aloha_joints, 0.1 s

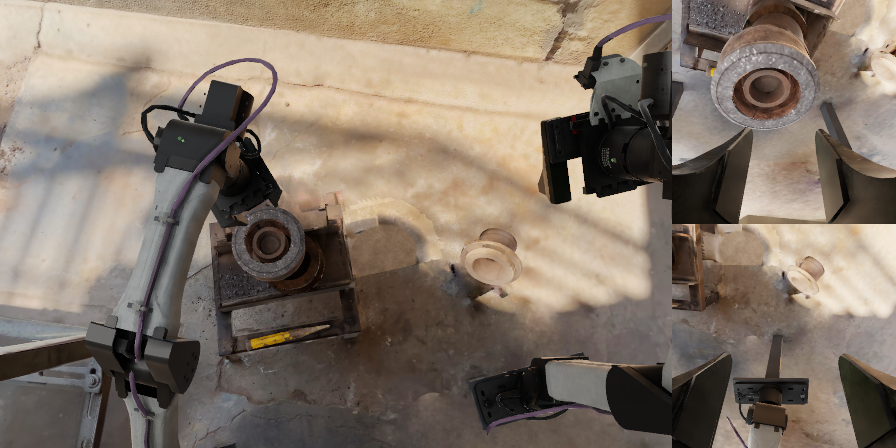R joints -12 86 111 -88 -6 -10, 275 -355 670, 46 2 -89, 0 -100 -2, 87. L joints -27 132 137 -86 2 -44, 386 77 516, 13 -10 -99, 28 -95 13, 52. Camera 100 16 1328, 27 -7 -96, -24 -97 0
[-0.477, 2.305, 2.391, -1.497, 0.036, -0.773, 0.59, -0.204, 1.499, 1.929, -1.533, -0.106, -0.172, 1.00]

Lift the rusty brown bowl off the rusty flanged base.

[-0.560, 2.432, 2.499, -1.527, 0.018, -0.960, 0.58, -0.204, 1.499, 1.929, -1.533, -0.106, -0.172, 1.00]
